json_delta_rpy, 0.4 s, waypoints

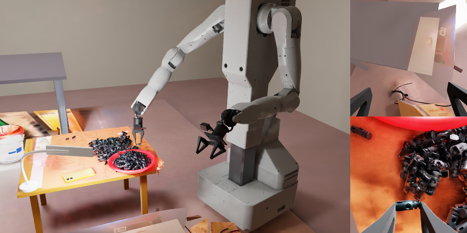R 560 -370 41, 25 40 -88, 85 -53 0, 28. L 589 293 237, 77 9 -63, 1 -99 -13, 89. Base. Camera 1453 1257 885, -55 -76 -34, -81 59 0

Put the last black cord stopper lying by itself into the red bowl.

{"right": {"position": {"x": -6.5, "y": -8.7, "z": 37.2}, "rotation": {"roll": -0.1, "pitch": -0.6, "yaw": -0.6}, "grip": 0.21}, "base": {"forward": -0.1, "left": -0.1, "turn_left": 0.0}}
